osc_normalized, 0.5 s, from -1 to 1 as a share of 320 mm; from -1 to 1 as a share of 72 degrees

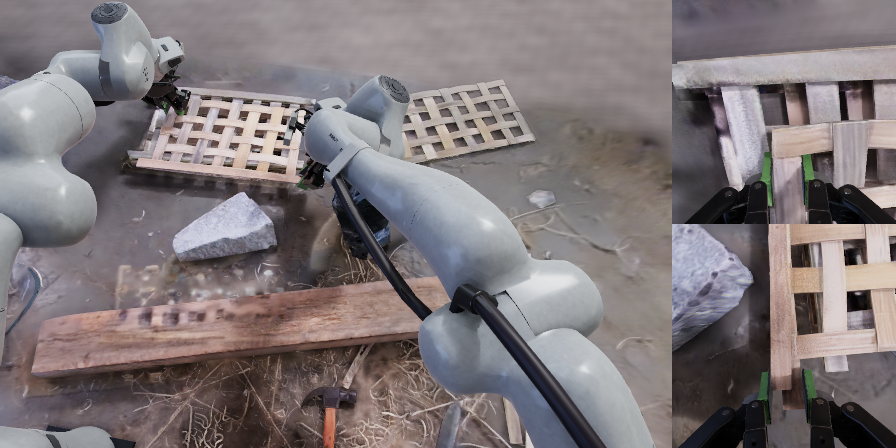R 654 118 60, -6 52 -85, 100 3 -6, 30. L 816 494 37, 17 0 -98, 2 -100 0, 26. Camera 83 -51 950, 46 8 -88, 16 -99 0

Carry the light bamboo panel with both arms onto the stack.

[0.001, -0.001, 0.001, -0.002, -0.002, 0.002, 0.99, 0.002, 0.000, 0.000, 0.000, 0.000, 0.000, 1.00]
